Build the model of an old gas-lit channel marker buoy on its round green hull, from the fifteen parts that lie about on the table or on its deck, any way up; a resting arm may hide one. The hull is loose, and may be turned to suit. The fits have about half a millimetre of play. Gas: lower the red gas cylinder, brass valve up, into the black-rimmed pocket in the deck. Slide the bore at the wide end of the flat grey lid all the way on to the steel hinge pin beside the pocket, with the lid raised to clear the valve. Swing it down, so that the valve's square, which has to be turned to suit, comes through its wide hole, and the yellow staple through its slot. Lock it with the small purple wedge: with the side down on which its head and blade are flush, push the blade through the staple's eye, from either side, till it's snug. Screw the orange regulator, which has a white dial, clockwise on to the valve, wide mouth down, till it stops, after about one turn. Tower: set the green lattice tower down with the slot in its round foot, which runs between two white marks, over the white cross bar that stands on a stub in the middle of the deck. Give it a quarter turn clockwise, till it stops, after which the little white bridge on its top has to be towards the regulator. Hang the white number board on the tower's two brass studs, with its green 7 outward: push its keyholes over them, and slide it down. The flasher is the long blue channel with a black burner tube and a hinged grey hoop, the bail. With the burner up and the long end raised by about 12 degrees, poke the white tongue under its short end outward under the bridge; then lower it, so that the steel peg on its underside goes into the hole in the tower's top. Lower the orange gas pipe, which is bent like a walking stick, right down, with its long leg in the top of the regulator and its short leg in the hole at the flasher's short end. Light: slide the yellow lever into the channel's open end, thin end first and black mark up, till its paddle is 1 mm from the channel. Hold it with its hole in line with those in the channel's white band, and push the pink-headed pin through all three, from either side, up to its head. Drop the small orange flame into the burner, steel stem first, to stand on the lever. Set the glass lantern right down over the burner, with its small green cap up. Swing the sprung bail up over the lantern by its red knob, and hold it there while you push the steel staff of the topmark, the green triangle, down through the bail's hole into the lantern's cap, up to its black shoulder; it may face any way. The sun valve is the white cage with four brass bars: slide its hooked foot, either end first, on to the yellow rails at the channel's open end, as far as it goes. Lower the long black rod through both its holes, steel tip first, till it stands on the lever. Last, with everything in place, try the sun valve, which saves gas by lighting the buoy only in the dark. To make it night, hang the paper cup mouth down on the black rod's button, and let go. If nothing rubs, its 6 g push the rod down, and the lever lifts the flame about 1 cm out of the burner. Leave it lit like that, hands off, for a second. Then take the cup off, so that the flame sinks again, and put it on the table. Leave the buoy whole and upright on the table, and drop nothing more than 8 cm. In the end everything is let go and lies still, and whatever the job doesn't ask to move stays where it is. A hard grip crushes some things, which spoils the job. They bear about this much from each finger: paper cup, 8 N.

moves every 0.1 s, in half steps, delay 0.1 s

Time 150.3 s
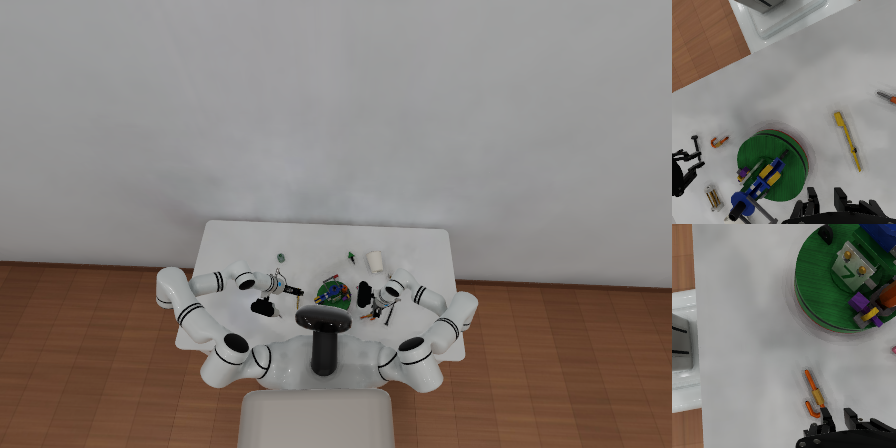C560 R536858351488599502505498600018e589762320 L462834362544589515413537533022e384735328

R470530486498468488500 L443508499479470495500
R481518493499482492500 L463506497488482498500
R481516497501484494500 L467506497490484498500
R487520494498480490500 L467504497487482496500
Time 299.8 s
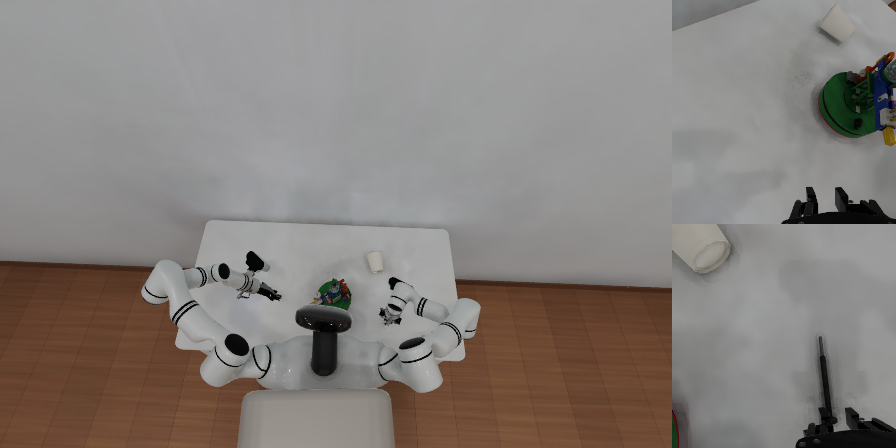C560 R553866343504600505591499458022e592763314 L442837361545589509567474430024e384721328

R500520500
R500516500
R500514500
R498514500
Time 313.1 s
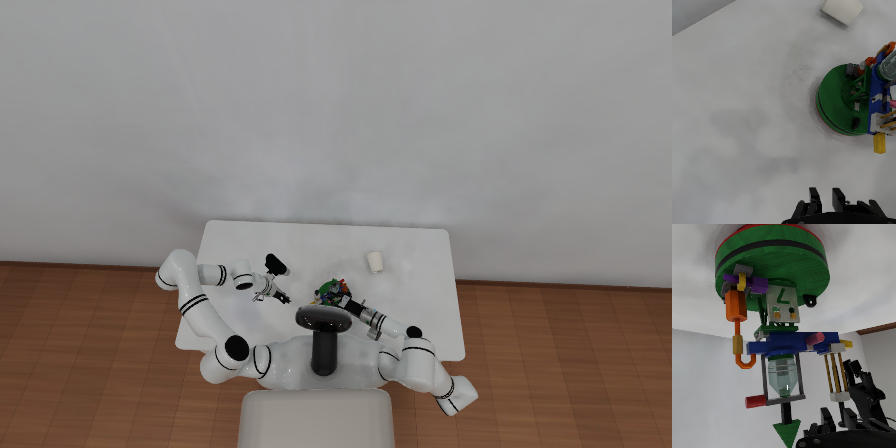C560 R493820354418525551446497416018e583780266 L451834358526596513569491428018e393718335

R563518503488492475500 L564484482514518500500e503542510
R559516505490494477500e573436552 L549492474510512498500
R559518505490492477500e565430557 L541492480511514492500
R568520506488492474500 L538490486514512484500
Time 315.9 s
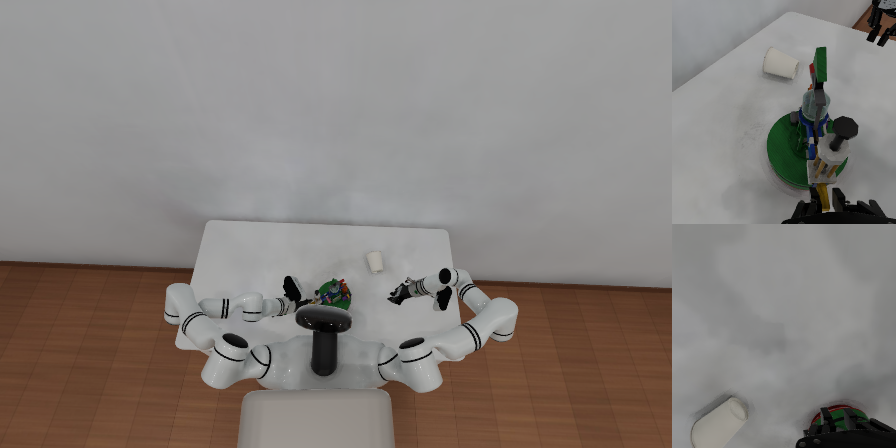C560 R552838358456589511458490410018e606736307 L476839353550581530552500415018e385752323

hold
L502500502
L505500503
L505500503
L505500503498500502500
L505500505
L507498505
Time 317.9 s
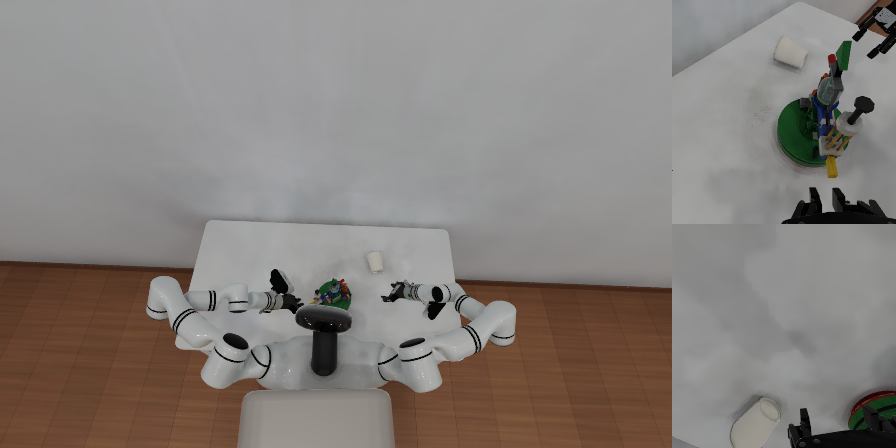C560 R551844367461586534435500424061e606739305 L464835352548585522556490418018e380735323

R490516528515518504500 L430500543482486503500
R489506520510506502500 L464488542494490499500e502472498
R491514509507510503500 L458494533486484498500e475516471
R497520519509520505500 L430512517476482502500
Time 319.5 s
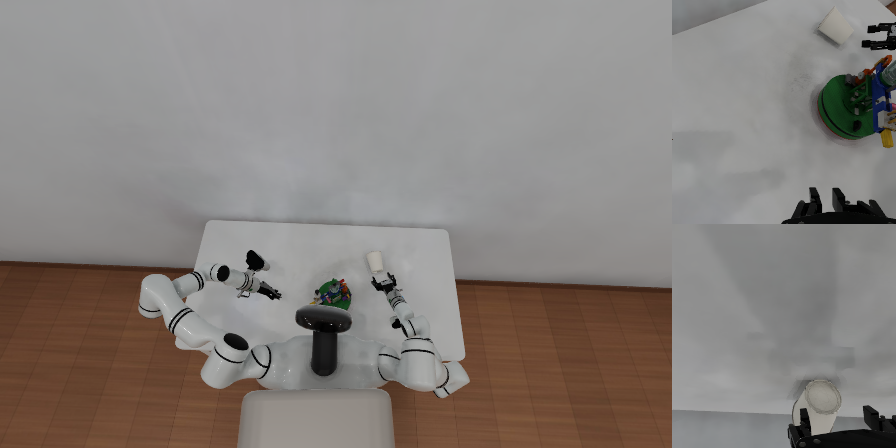C560 R547858388480558579404504472061e577786276 L442836362545589509566474430018e378729321

R502514510507510505500
R497514509507510505500 L501498504
R497514509505510505500
R497512509505510505500
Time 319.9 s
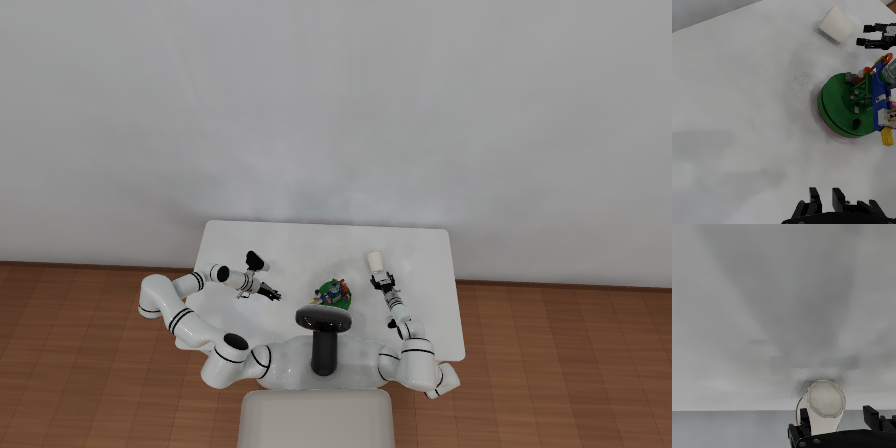C560 R547860391483553583402502478061e571789276 L442836361545589509566474430018e378730321

R497512509507508505500
R497510507505506503500
R500506502
hold
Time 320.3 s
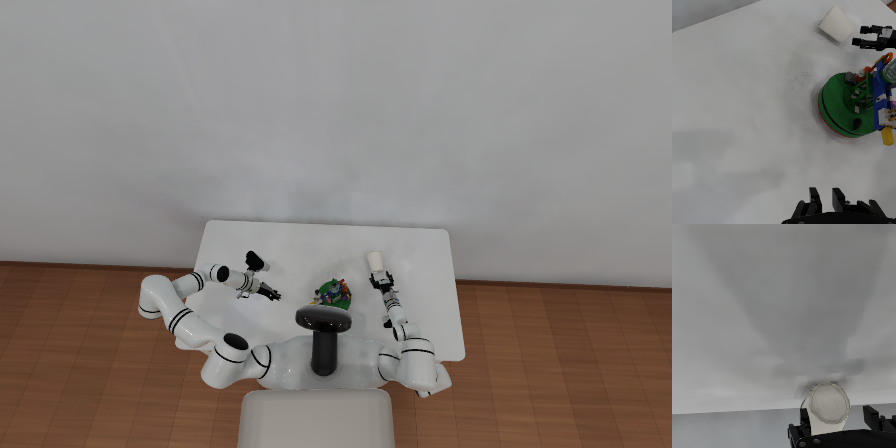C560 R546862392486550585401500483061e566791277 L442837361545589509566474430018e378730321

hold
hold
R500510514
R498516527
R494512525
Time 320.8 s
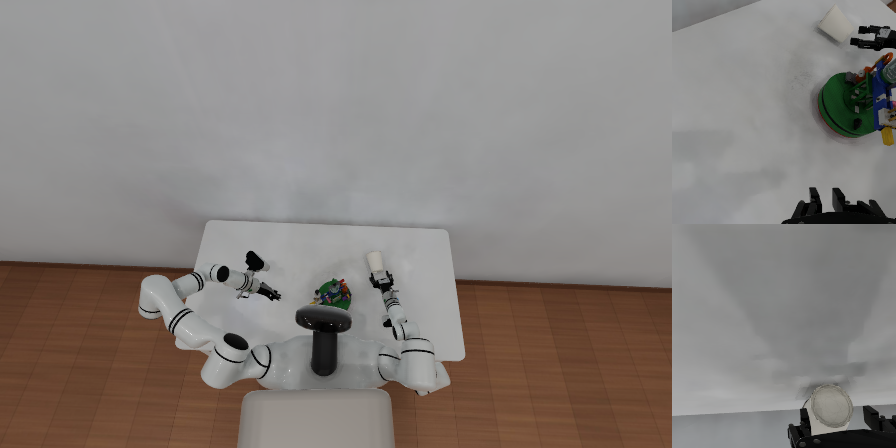C560 R547863394486550585401501484061e566792279 L442837361545589509566474430018e378730321

R493508521
R497510519
R496510517
R496508515
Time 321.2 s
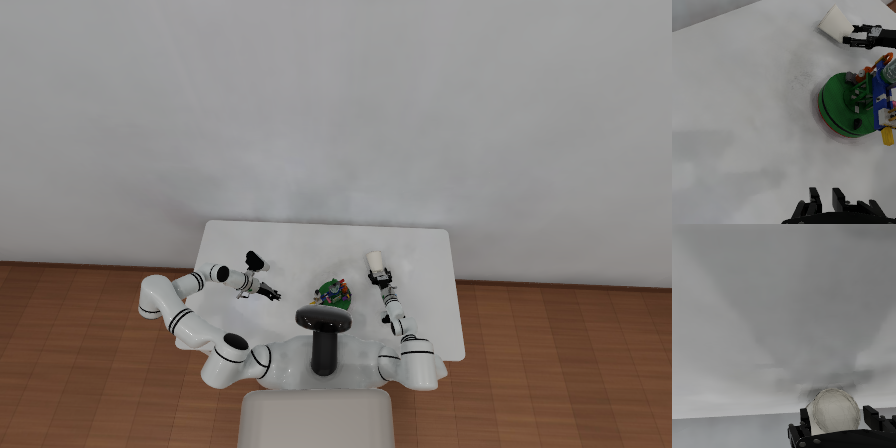C560 R546865398486550585401501483061e565792284 L442837361545589509566474430018e378730321

R496506515
R497504509
R499504508
R500508510
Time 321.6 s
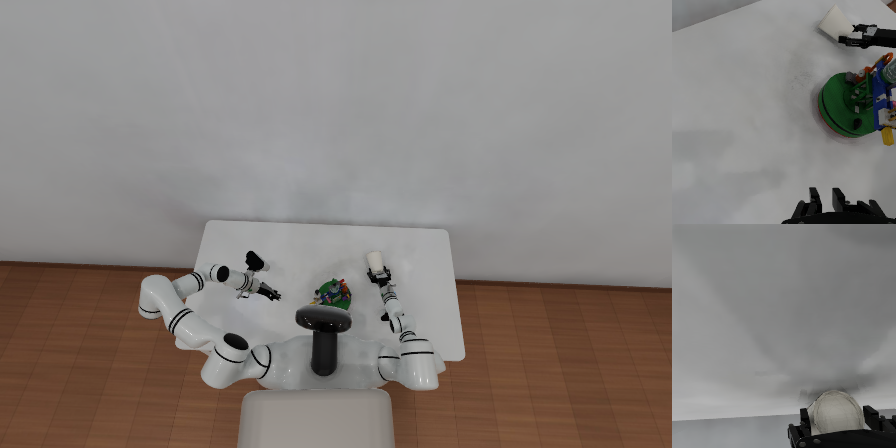C560 R545866400486550585401501483061e564792287 L442837361545589509566474430018e378730321

R498506510
R499502504500500502490
R500500502500500502490
R504502499500500500494
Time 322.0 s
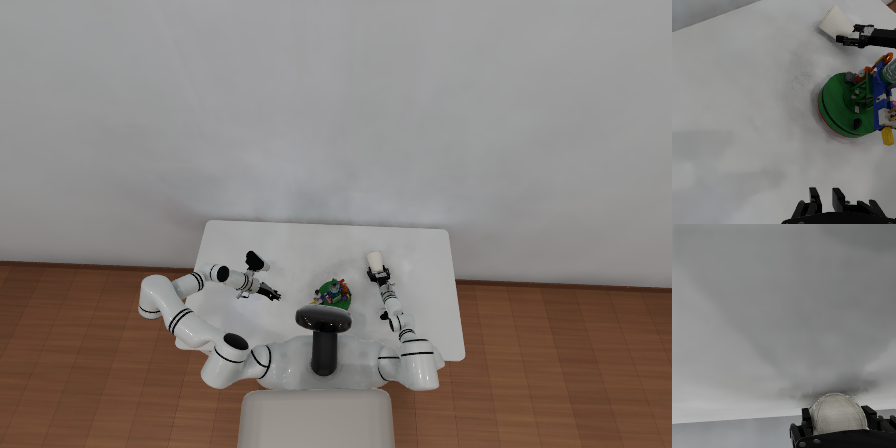C560 R545867402485550586401500483056e564792290 L442837361545589509566474430018e378730321

hold
hold
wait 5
R500468500
R498436498498500500500
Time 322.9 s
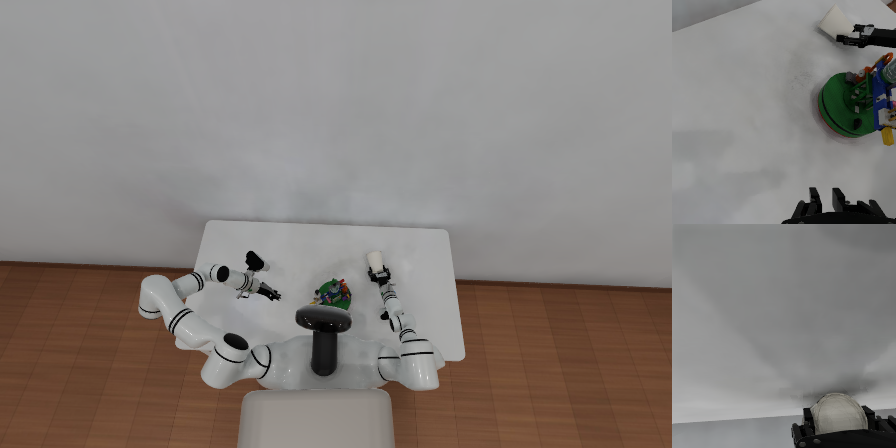C560 R545866402485550585401500483054e564792289 L442837361545589509566474430018e378730321

R498406498486504504500
R495396493475506506500
R485384494473504508500
R481386493471504508500
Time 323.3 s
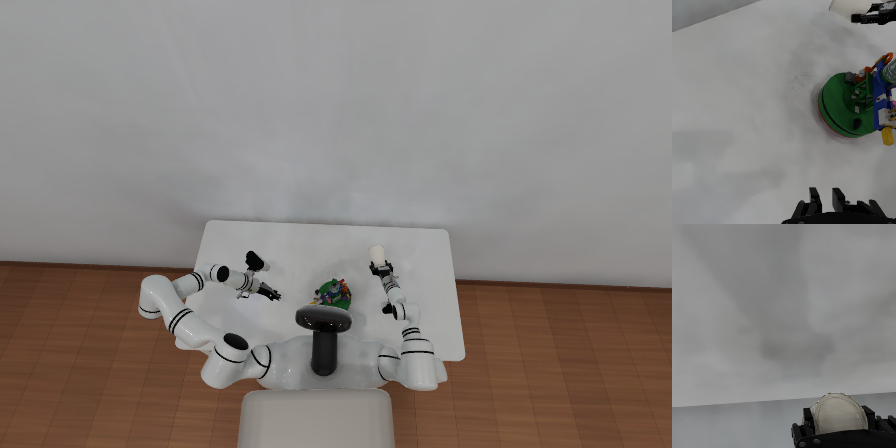C560 R545849401486561578401495487054e565792285 L442837361545589509566474430018e378730321

R481382497471504506500e512488589
R480382499472502504500
R473382498472502504500
R475382496472502504500
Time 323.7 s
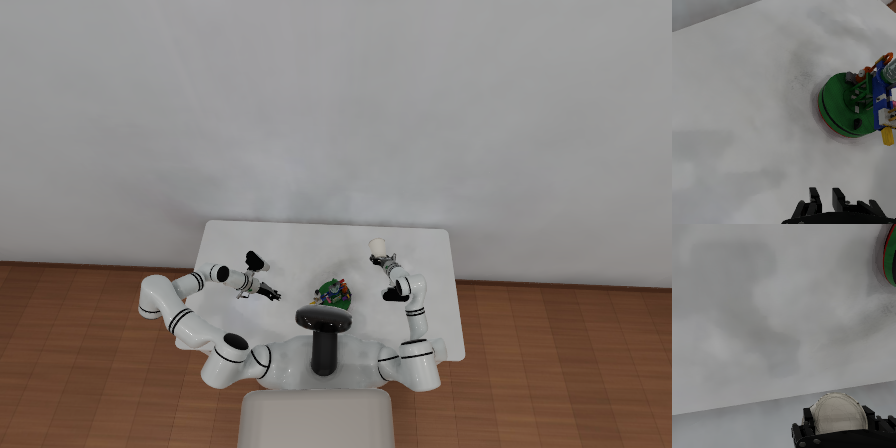C560 R543827398486578562401486496054e567788302 L442837361545589509566474430018e378730321

R464392489473504506500
R457404482473510506500
R443424472473514506500
R436436467475516508500
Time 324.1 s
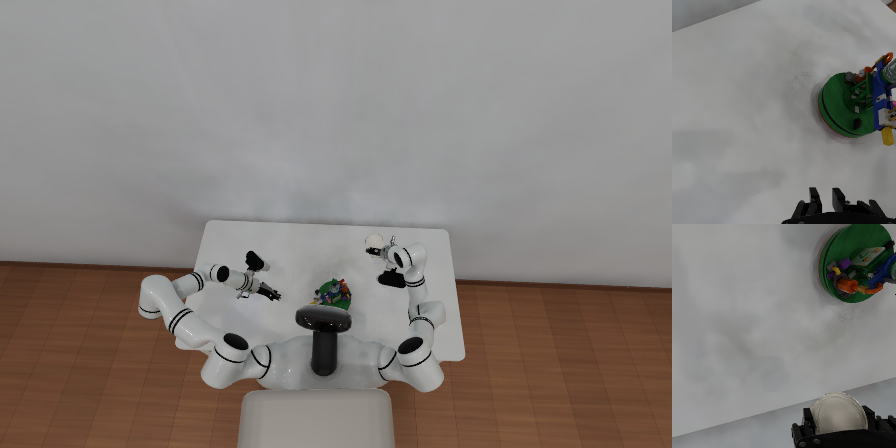C560 R536808393485589544403479509054e565774326 L442837361545589509566474430018e378730321

R436450465477514508500
R438460467479514507500e466450542
R451472473485510506500e482460529
R458472474487512506500
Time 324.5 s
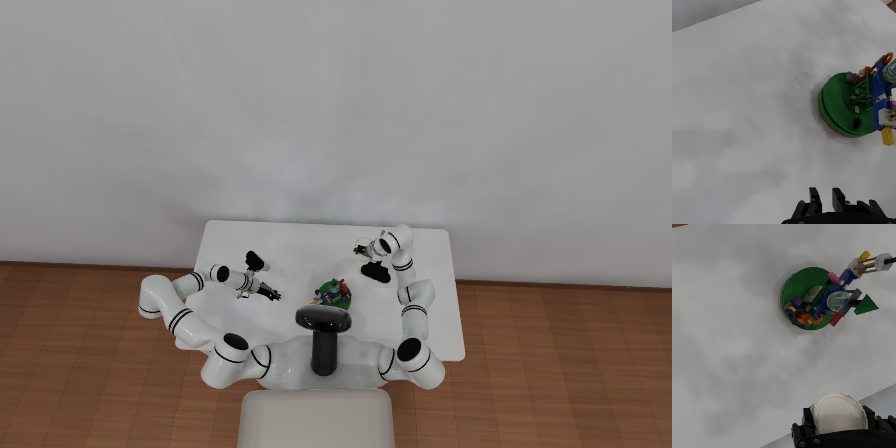C560 R524799386484594529406476525054e556763338 L442837361545589509566474430018e378730321

R450470467483516507500
R455472472486510504500
R460472476487512506500
R450472467483516509500
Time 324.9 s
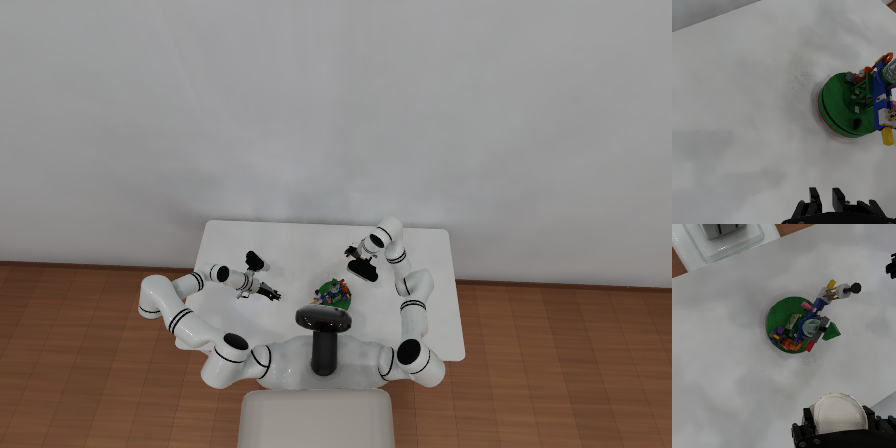C560 R514794379482596520411476538054e554755342 L442837361545589509566474430018e378730321

R455474472485512506500
R455474472487512506500
R449474467483518509500
R453478471487514508500
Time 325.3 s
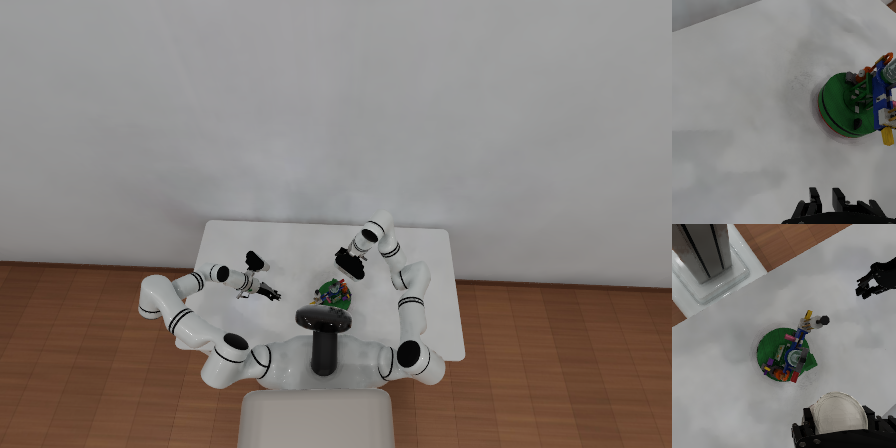C560 R505789372478597510418477553054e550749345 L442837361545589509566474430018e378730321

R453478469485514508500
R446474464481516511500e485474506
R453478471487512508500e493474505
R463484481483510511500
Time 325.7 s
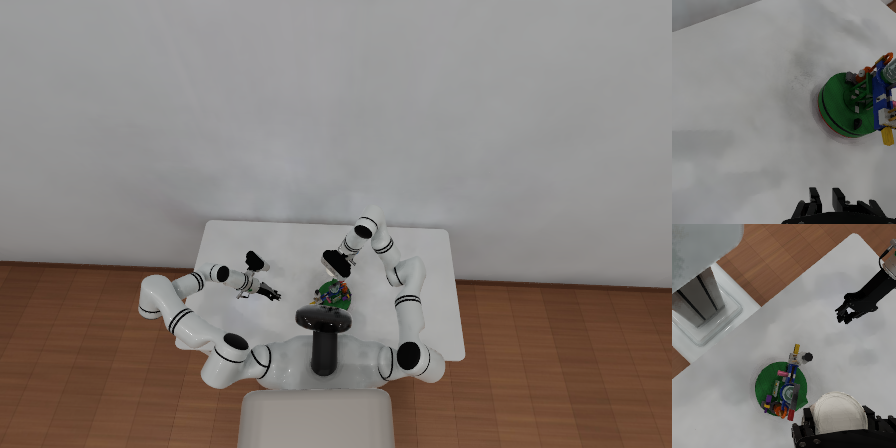C560 R495785365473596501427479565054e546744346 L442837361545589509566474430018e378730321

R464486479474514514500
R469492480470514515500
R473498482470510515500e516488502
R480500485468510515500e525488502
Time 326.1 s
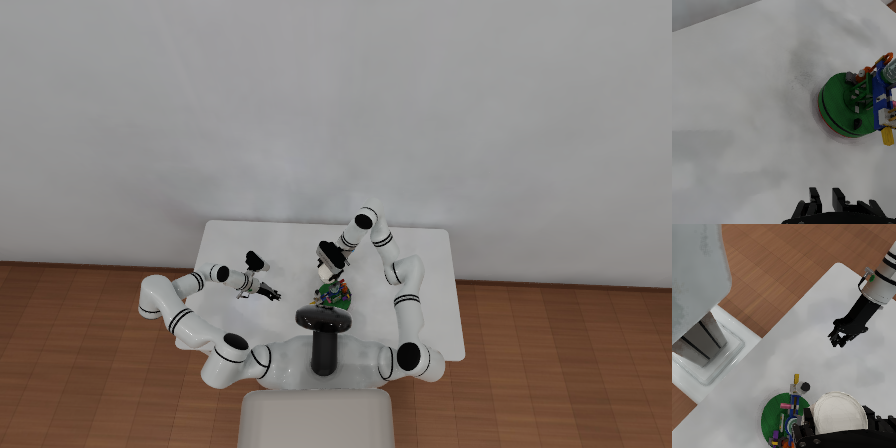C560 R488783360464592485435486575054e545742346 L442837361545589509566474430018e378730321

R487498496468512517500
R480516489468512515500
R471528482470510513500
R478522485481504509500
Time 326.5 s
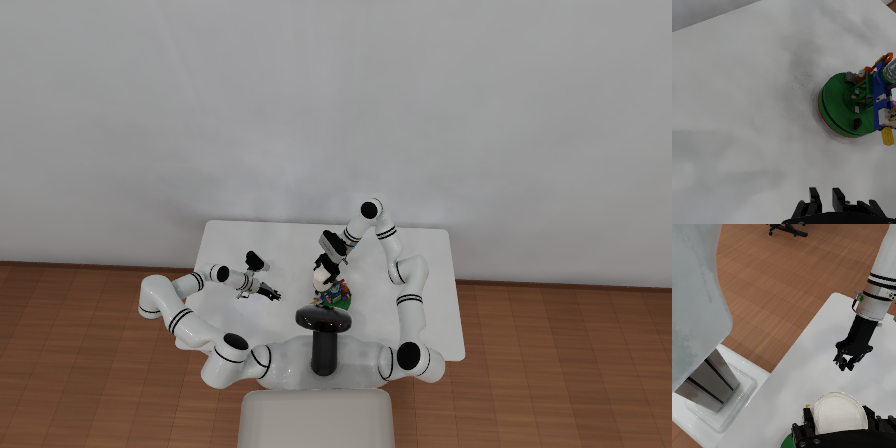C560 R484785358453582468442498581054e548742346 L442837361545589509566474430018e378730321

R486520490495502505500e512512496
R489524494e516514498
R491524497
R491520497
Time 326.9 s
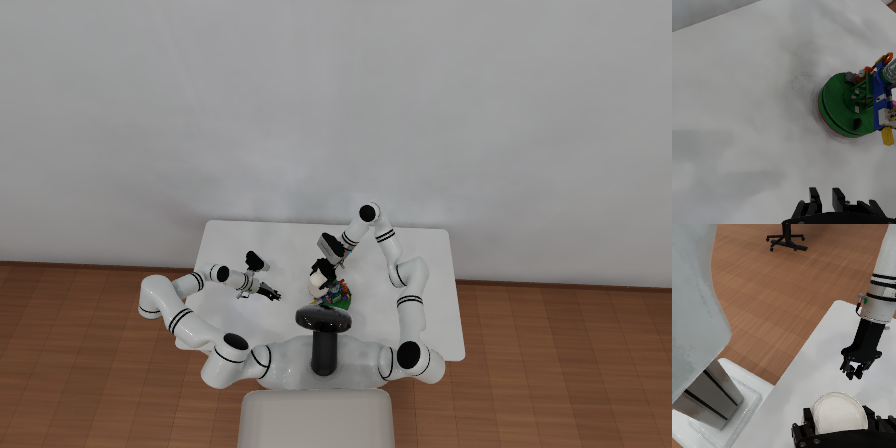C560 R481789356450579465443500582054e548746345 L442837361545589509566474430018e378730321

R493516497
R495514497
R493516497
R493516497
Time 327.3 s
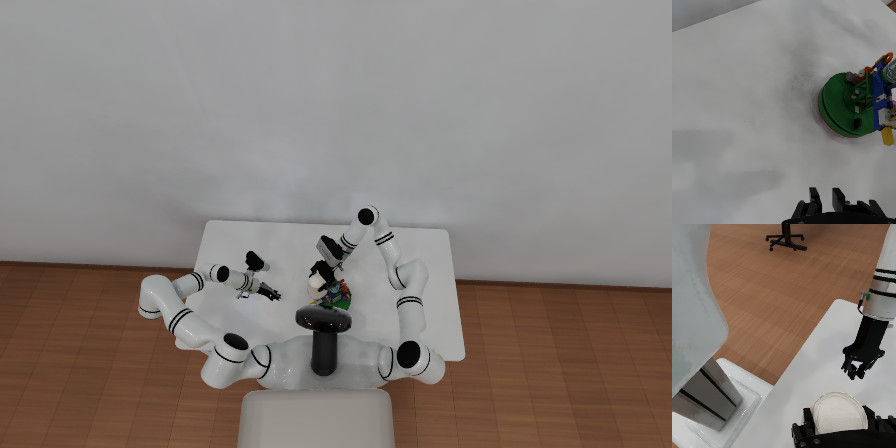C560 R480793355450579465443500582054e549748345 L442837361545589509566474430018e378730321

R493514497e508500499
R496508499e508496501
hold
hold
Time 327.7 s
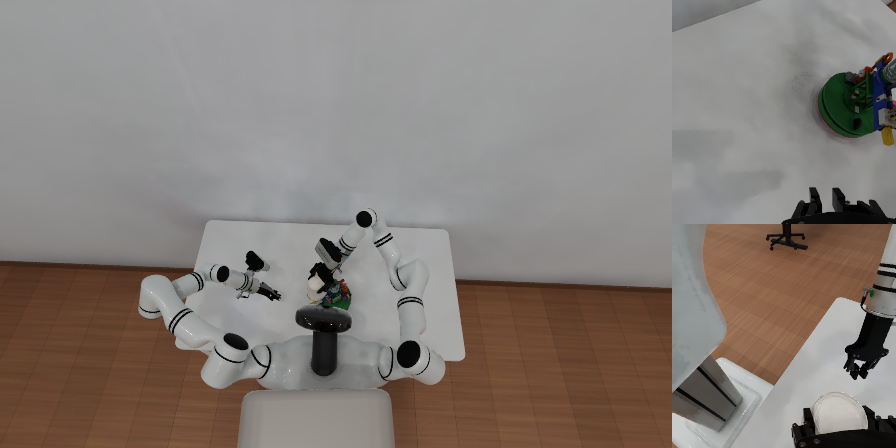C560 R480795355450579465443500582054e550749344 L442837361545589509566474430018e378730321

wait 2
R500522500
R502544502498502500500
R502560500
R500558498
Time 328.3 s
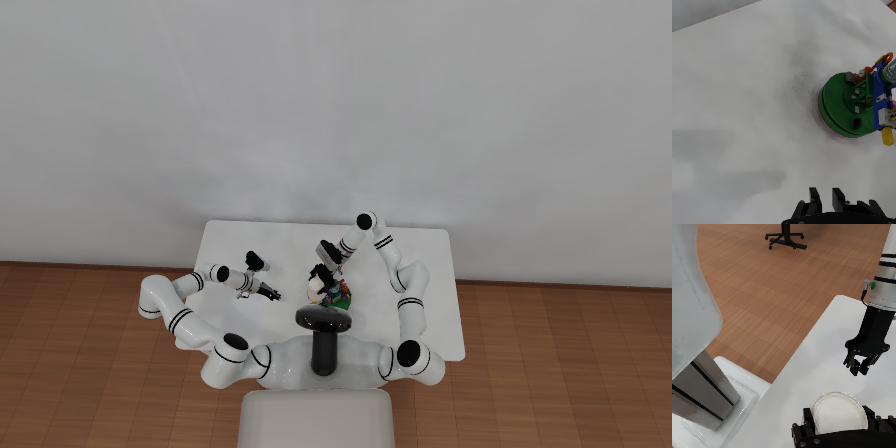C560 R480801355449579465443500582054e550752344 L442837361545589509566474430018e378730321

R499540496
R500532498
R500532498
R500530498
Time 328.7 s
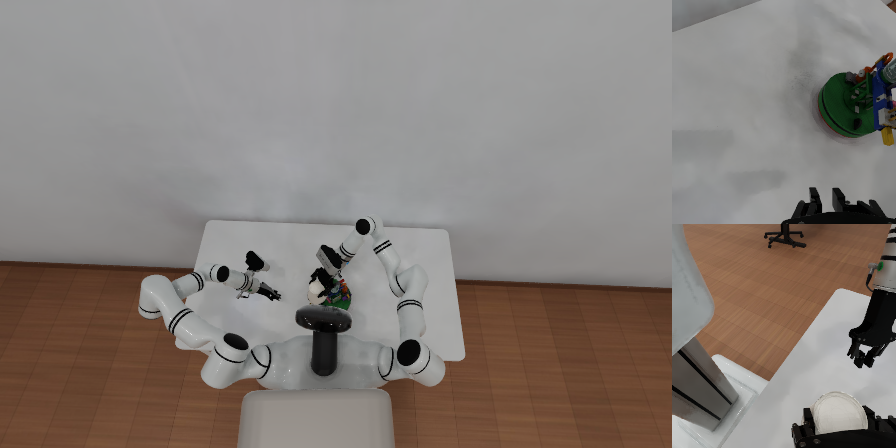C560 R480809355449579465443500583054e550756342 L442837361545589509566474430018e378730321

R500524498
R500520498
R500514498
R500514498
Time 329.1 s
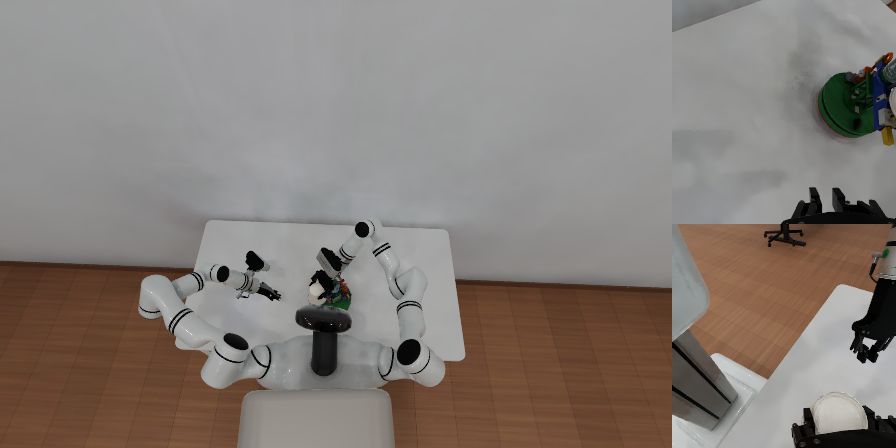C560 R480813355449579465444500583054e550758341 L442837361545589509566474430018e378730321

R500516498
R500516498
R500516500
R502512500
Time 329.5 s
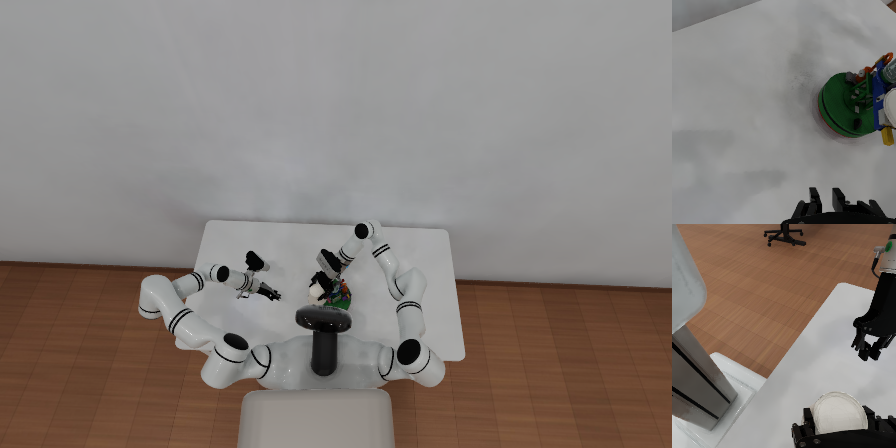C560 R480816355449579465444500583054e550759341 L442837361545589509566474430018e378730321

R502506498
hold
hold
R500502498500500500506
R500502498500500500506
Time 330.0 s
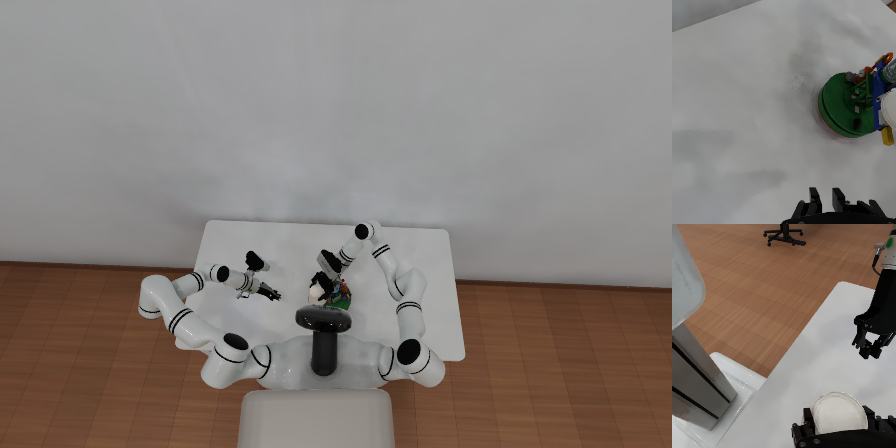C560 R480817355449579465444501583054e550759340 L442837361545589509566474430018e378730321

hold
hold
hold
hold
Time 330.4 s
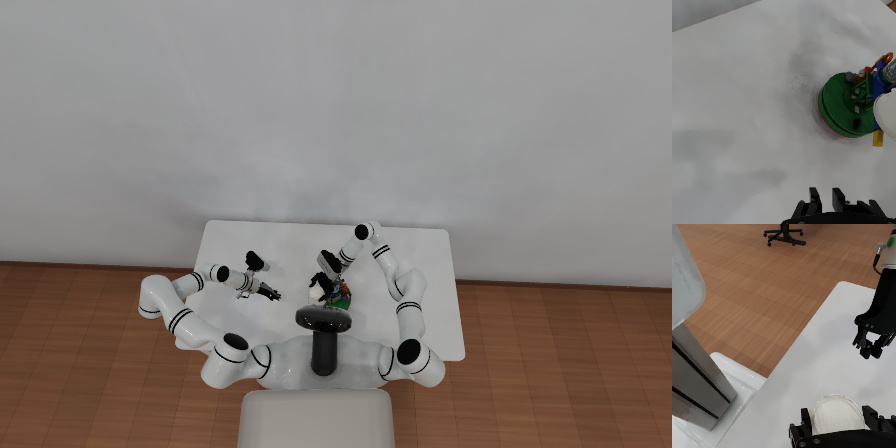C560 R480817355449579465444501583059e550759340 L442837361545589509566474430018e378730321

R509484509
R520466515
R527458520
R529458520
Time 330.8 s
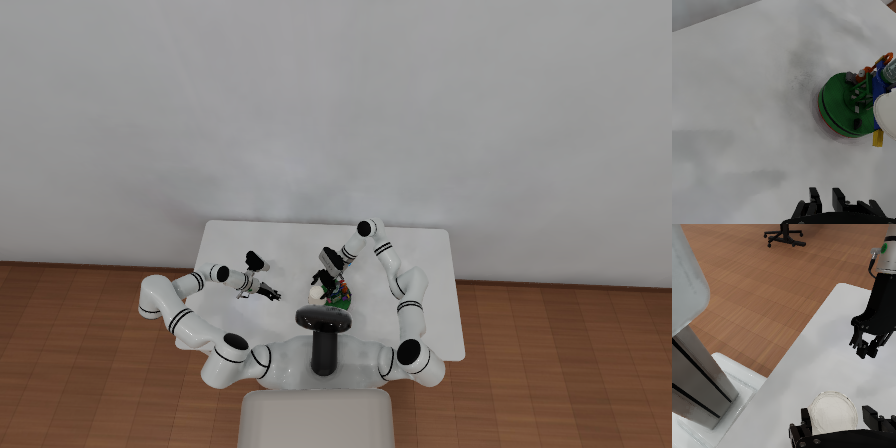C560 R482813357449578465444501583059e551757341 L442837361545589509566474430018e378730321

R516474514
R505490505
hold
hold
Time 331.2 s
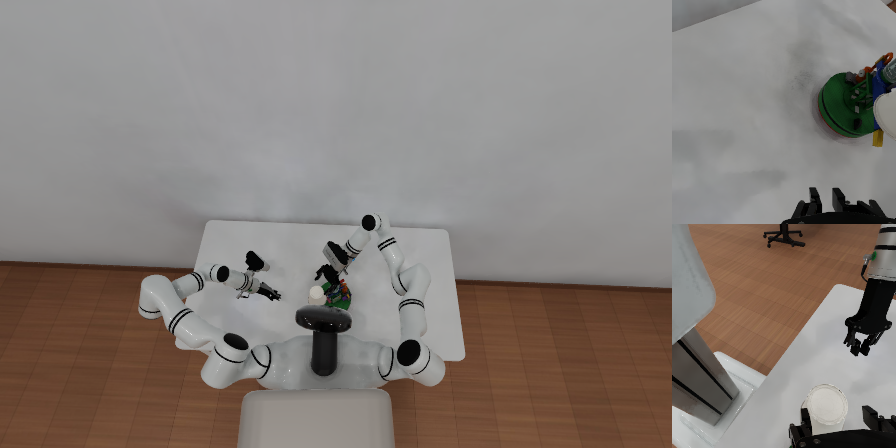C560 R485809359449579465444501583059e552754343 L442837361545589509566474430018e378730321

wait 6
R493518495
R489534492
R491532493
R489524492
R487522492
